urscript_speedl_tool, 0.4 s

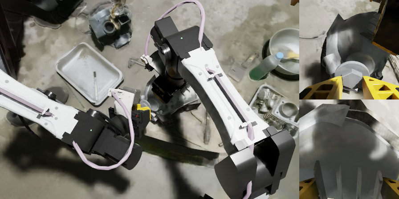R 68 602 209, 1 100 0, 70 0 72, 65. L -22 607 142, 55 58 60, 84 -40 -38, 21. Camera 1064, 0 96 27, 100 0 0

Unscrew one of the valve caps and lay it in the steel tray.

speedl(in_tool([0.000, 0.000, 0.000, 0.00, 0.00, 0.00]), a=5) # right
rq_move(189) # right
speedl(in_tool([0.029, -0.063, -0.024, 0.07, -0.09, 0.05]), a=5) # left
rq_move(255) # left
